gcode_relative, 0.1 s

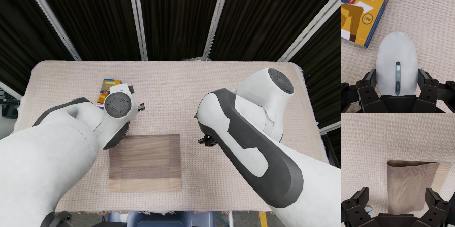R 452 -128 206, -5 37 -93, -99 -12 0, 85. L 554 152 76, 32 12 -94, 34 -94 0, 59. Camera 243 -24 842, 38 0 -93, 5 -100 2

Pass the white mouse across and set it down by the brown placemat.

T1 G91 G1 X3.4 Y4.0 Z-1.7 A-0.2 B0.2 C0.8 S84.9
T2 G91 G1 X-5.4 Y-10.6 Z6.4 A0.2 B0.2 C-6.4 S19.5
